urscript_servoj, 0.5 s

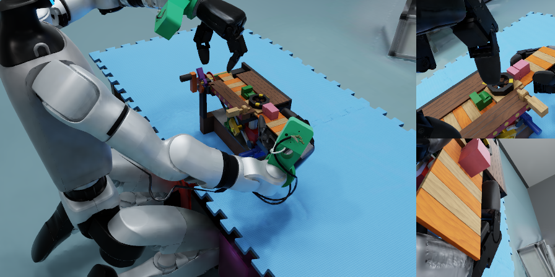R joints -36 -31 27 68 63 -8 34, 381 -169 173, 8 95 31, 100 -8 -1, 48, tips 3 57 128, 0 114 121, -42 46 51. L joints -86 36 -70 13 -8 3 -25, 319 -49 256, -12 -9 -99, -36 93 -4, 51, tips -8 -57 130, -9 -116 125, -46 -48 60. Camera -94 -681 655, 41 67 -62, 85 -53 0
servoj([-0.6233, -0.5433, 0.4745, 1.1825, 1.0977, -0.1384, 0.5996]) # right
rq_move(127) # right
set_thumb([0.003, 0.057, 0.128]) # right
set_index([0.000, 0.114, 0.121]) # right
set_middle([-0.042, 0.046, 0.051]) # right
servoj([-1.5035, 0.6258, -1.2183, 0.2214, -0.1358, 0.0537, -0.4377]) # left
rq_move(120) # left
set_thumb([-0.008, -0.057, 0.130]) # left
set_index([-0.009, -0.116, 0.125]) # left
set_middle([-0.046, -0.048, 0.060]) # left

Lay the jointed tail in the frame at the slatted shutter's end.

servoj([-0.5886, -0.5432, 0.4832, 1.0823, 1.0969, -0.1283, 0.5300]) # right
rq_move(255) # right
set_thumb([0.003, 0.056, 0.128]) # right
set_index([0.000, 0.115, 0.121]) # right
rq_move(103) # left
set_thumb([-0.008, -0.058, 0.130]) # left
set_index([-0.009, -0.115, 0.125]) # left
